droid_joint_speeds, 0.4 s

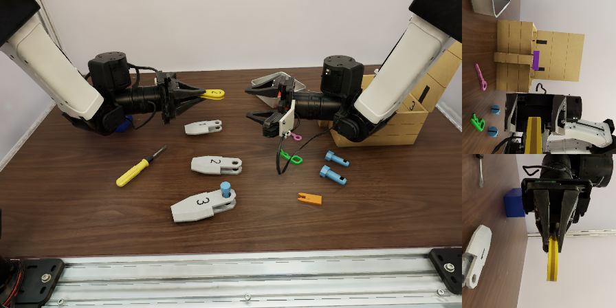R joints 35 122 49 70 -41 -89, 339 -30 114, 25 97 -6, 6 4 100, 54. L joints -25 118 48 65 51 -88, 366 85 124, 24 -97 -6, 6 -5 100, 10. Camera -215 10 454, 75 1 -66, -1 -100 -3

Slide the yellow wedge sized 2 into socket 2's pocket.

[0.00, 0.00, 0.00, 0.00, -0.01, 0.01, 0.39, 0.00, 0.00, 0.00, 0.00, 0.00, 0.00, 1.00]
